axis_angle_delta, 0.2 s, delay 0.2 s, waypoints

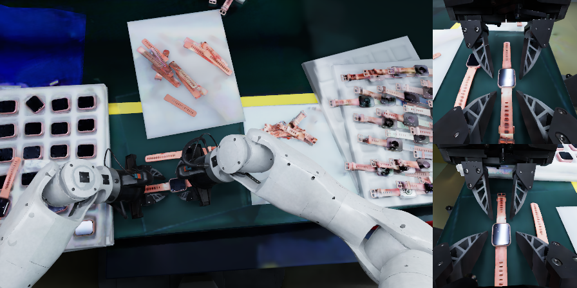R 295 31 19, -7 56 -82, 99 12 0, 52. L 288 85 17, 8 -64 -77, -99 -12 0, 36. Camera 143 4 851, 29 -7 -95, -5 -100 6

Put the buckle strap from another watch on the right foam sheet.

right position: -0.1 0.1 -0.6; rotation: 0.02 0.67 -0.74 0.2; gripper: 5.4
left position: 0.0 -0.2 -0.5; rotation: -0.14 0.24 0.96 0.5
